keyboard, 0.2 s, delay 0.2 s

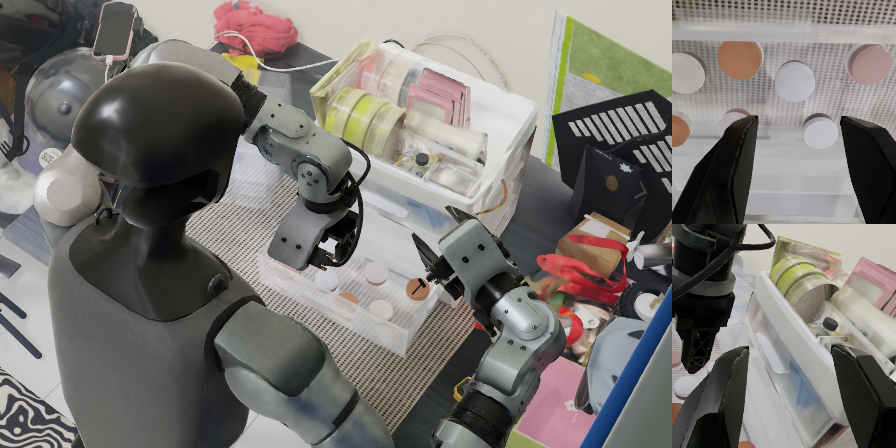R 113 815 604, -51 11 85, 79 -33 51, 43. L -15 940 659, -1 100 -1, -85 0 52, 43. Camera 1093, 0 80 60, 100 0 0

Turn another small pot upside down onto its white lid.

L> d2 f15 w1 q4
